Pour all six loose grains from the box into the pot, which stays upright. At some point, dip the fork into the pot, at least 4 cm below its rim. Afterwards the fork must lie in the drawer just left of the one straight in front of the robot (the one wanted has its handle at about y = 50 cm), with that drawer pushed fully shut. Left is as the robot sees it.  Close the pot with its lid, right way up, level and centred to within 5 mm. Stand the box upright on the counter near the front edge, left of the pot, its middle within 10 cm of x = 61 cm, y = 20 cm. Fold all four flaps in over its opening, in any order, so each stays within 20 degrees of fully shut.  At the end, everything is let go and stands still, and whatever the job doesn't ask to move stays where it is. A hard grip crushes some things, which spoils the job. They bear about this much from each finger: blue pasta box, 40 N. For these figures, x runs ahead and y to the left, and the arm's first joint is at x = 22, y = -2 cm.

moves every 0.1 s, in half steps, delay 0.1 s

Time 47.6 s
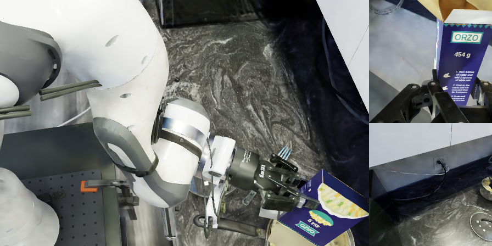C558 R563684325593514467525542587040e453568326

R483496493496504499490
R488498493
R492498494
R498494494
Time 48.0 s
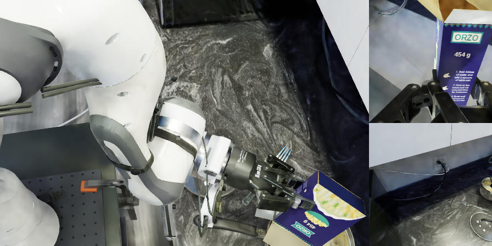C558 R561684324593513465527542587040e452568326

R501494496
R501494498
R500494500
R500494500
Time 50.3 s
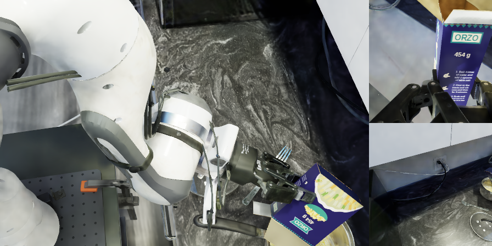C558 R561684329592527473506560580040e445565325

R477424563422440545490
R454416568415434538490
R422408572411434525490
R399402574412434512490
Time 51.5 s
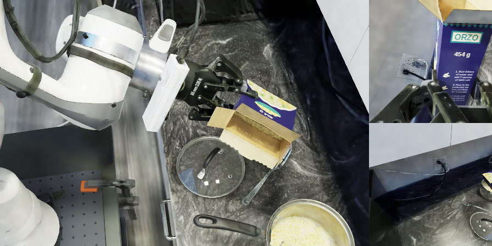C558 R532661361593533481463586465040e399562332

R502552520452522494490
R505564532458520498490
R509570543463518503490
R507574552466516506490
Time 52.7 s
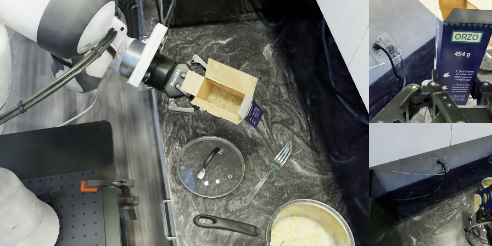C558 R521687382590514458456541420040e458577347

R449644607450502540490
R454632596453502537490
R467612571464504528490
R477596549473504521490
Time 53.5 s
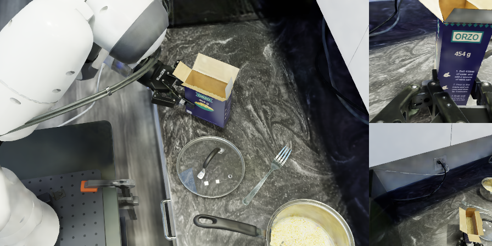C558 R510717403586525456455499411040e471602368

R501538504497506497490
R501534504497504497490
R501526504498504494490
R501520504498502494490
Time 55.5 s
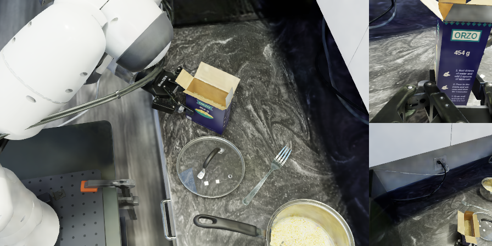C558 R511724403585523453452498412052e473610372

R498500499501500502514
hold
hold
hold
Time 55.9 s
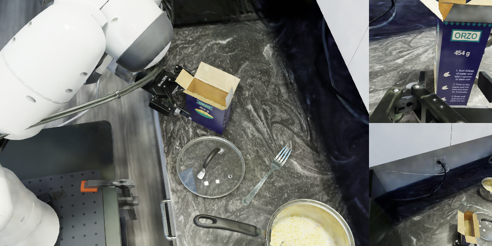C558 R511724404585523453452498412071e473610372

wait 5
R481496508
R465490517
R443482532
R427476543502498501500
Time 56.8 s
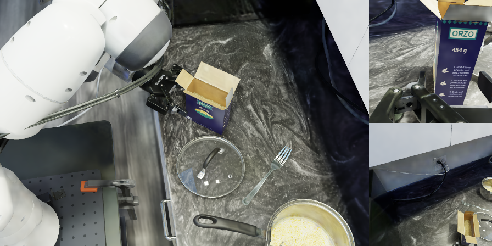C558 R508723405585524453452497412071e472610372

R429470542513494509487
R438464536522490518487
R456464522535484531473
R473462508544480543482
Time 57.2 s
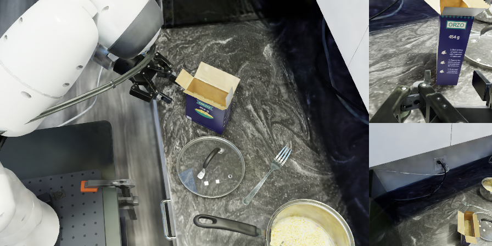C558 R496721413585534459457500410058e468605372

R486460494547480546469
R492458488549478544479
R495458489543478539476
R492460494540476534486
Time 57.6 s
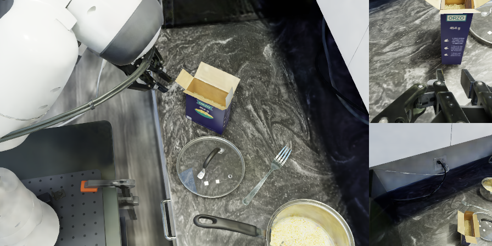C558 R491717415575563478462513408028e469588354

R508460491530478524478
R522458491521482514486
R534460490512488505486
R538462493506492500492
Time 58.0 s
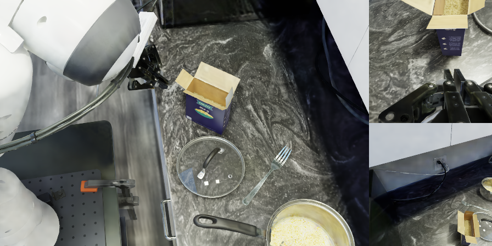C558 R490714413565576494466522409007e463576338

R530470503505492496500
R524476510503494495500
R519480513503494495500
R516482518503494495500
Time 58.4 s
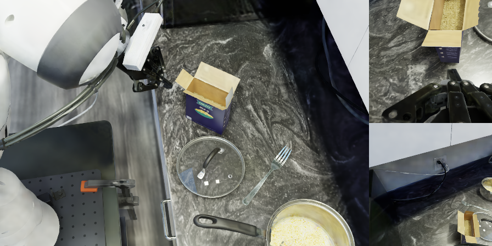C558 R492712410564576496467523408000e460573334

R516484518503494497500
R518484518503496497500
R517486516
R514490512
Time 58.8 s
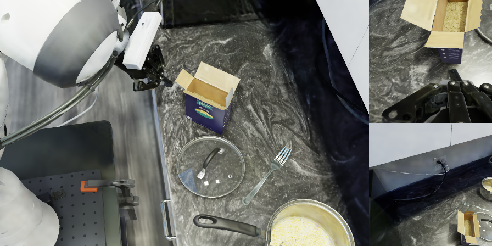C558 R493711411565576497468524408000e459572334

R510494512
R505496509
R502500506
hold
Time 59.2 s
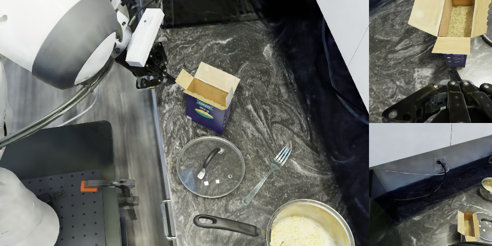C558 R494709412566575498469525408000e459572334

hold
hold
R498504501
hold
R498504501
R498504501
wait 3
R514488492
R530474482500498500500
R542460475
R549448468
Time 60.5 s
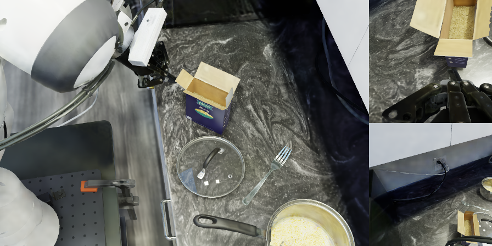C558 R496709412565576499469525408000e458572332

R548448465500500500500
R541452463501500502500
R534466460506502513500
R528482460511502522500
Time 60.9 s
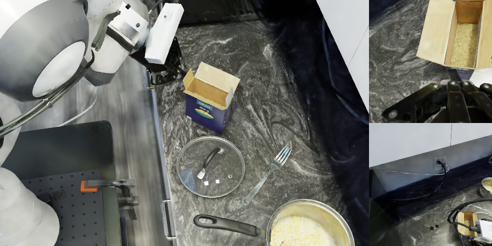C558 R503703410561579502469527409000e453568327

R534494454517502535500
R541502450519502542500
R526508463522502546500
R507512483524500545500
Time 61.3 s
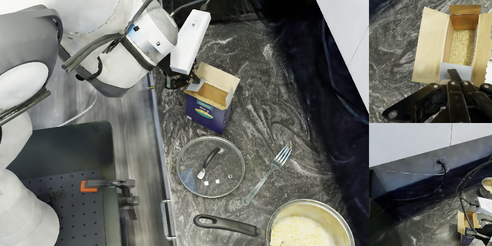C558 R510701405547588510464529411000e449566322

R492512500519500534500
R486510508513500521500
R486492508506500513500
R491476505502500508500
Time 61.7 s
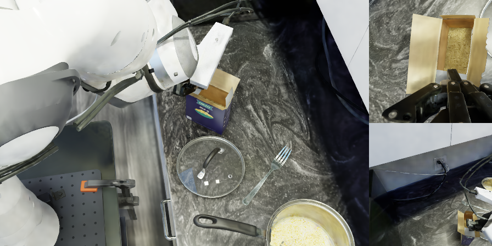C558 R511702403534593517459531414000e454569313

R505464494505500509500
R518462482507500515500
R530464468511500524500
R539462463518500530500
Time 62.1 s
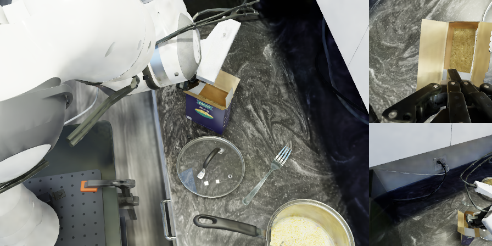C558 R513697403530593520458532415000e453570307

R549464462524500539500
R554466463529498546500
R557480466532498551500
R557494468537496554500
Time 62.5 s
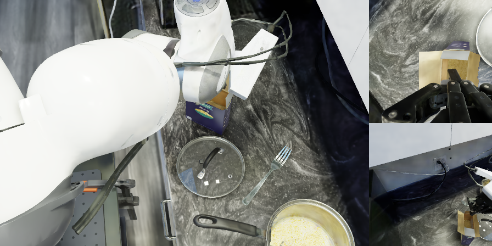C558 R524692395516595527452532418000e458578291

R544510478533496548500
R530520489529494541500
R509542503519494530500
R496560514512494517500
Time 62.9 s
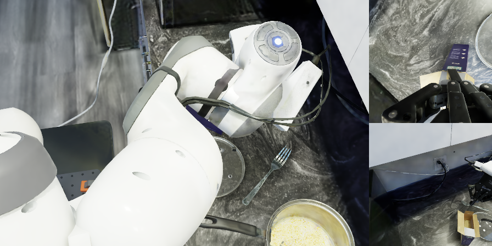C558 R534693389498591541445534424000e465594275

R482558522503494511500
R475548527500494506500
R473524527
R470510526497498497500
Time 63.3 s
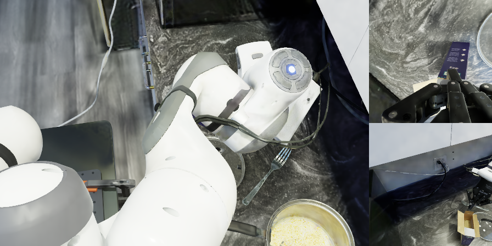C558 R532700390491589545444533424000e469602273

R460504527493498490500
R449504526487500485500
R437510527482502481500
R430516525478502475500
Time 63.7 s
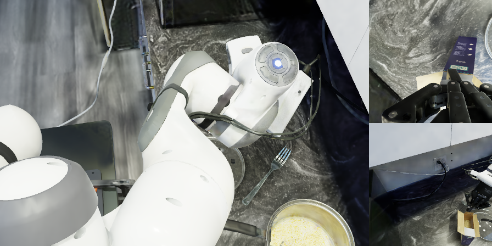C558 R529700395494589546447536424000e470601275

R448518509475504474500
R470520492473504475500
R488518481477504480500
R496514478481506487500
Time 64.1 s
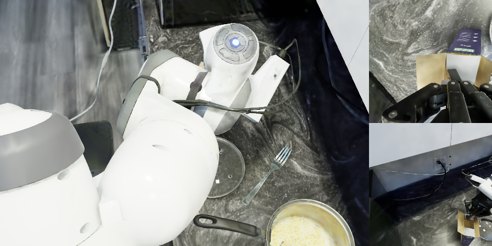C558 R523701399504591541451537421000e469593282

R494496481487506491500
R490482486490504495500
R487484491493504496500
R484488490493504498500
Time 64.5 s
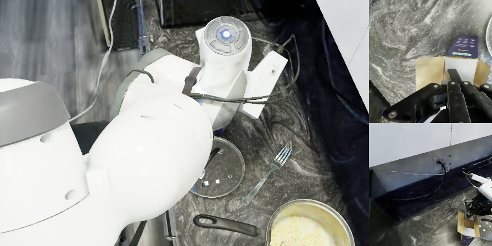C558 R524700398508592538453537420000e467588285

R481498487492506500500
R481502487492506502500
R481504487492506502500
R481504487492504502500
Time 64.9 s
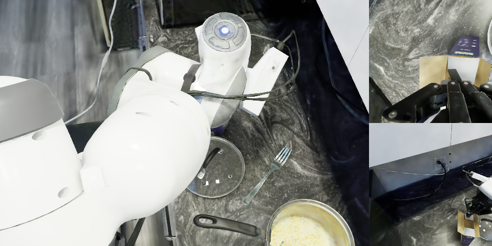C558 R524699398509592538453537420000e466587285

R484504488492504502500
R491502490494502500500
R496500493
R499500496
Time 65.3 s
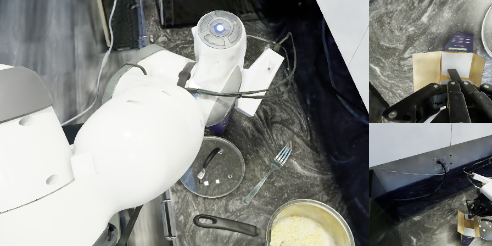C558 R522700397509593535451534420000e464585287

hold
hold
hold
R501500504
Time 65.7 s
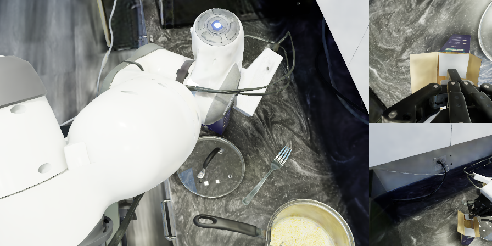C558 R522700396509594533451533419000e463583288

R501500504
R501500504
R501500504
R501500504
R501500504
R496494501502512506500
R491490498503526511500
R483482491502552520500
R473476481500570527500
R466478471497588532500
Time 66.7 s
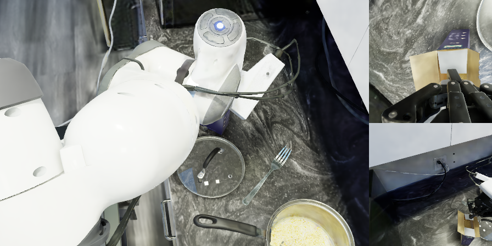C558 R521698397507593535437532429000e462582287

R461482462491598534500
R459494454488608537500
R456502451485616540500
R458512450483616539500
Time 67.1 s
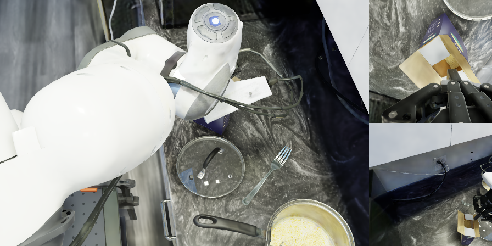C558 R515693394504594535406515470000e454577288

R460518451484612538500
R468524457485598532500
R474526462485584526500
R483522472487564519500
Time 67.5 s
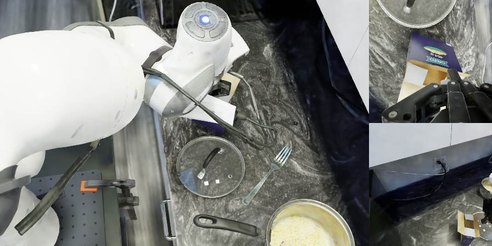C558 R509694389501596529403494524000e447570293

R487520479489550512500
R500544492492530507500
R507570504494518502500
R513566509493508498500
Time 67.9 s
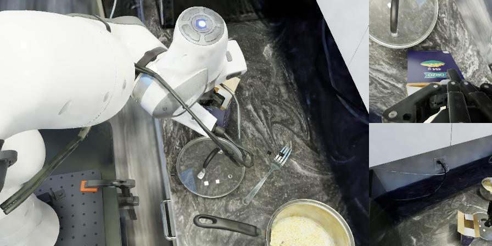C558 R507698387499596527413486546000e445568298

R516550512493502496500
R522514512491500492500
R527490513493498492500
R533478519494498494500
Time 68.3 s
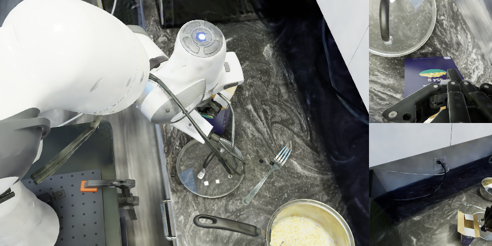C558 R507705389499596526414485549000e450568305

R535474525494498495500
R530478529493498496500
R525482526491498498500
R528492531486498502500
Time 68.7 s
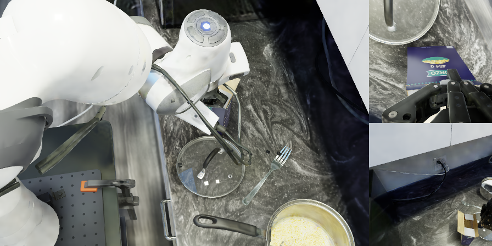C558 R510702393500596527414486549000e451568307

R534496536483500505500
R534502538479500506500
R533502540477500507500
R525502526477500507500
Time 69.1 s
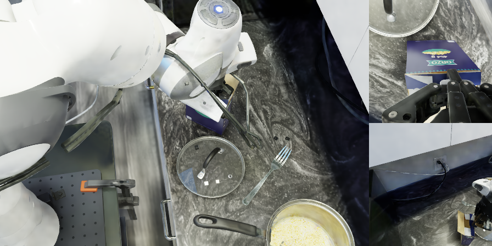C558 R513703397497597522414486549000e454569312

R518504511479500506500
R513504502485500505500
R512504498489500503500
R510488499492500502500
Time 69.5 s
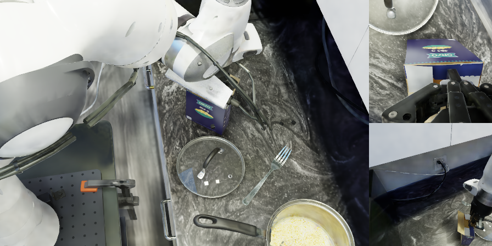C558 R514703400494599515414487550000e457570317

R511474501494500500500
R514468510486498496500
R516464518481498491500
R521460527472498483500
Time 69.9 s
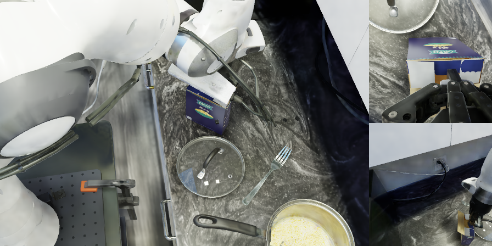C558 R515701401494599513414488550000e457570318

R528460531464498478500
R534460536458498473500
R541458538455498470500
R546462540453498468500
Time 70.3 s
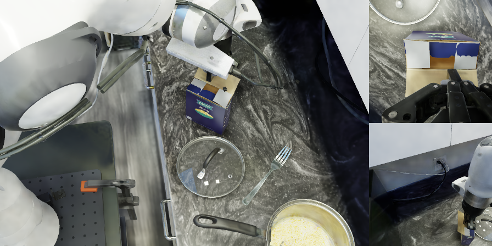C558 R517698407501600500413501549000e457570324

R548466542452498466500
R547478546455500470500
R547490551458500471500
R546500547463502476500
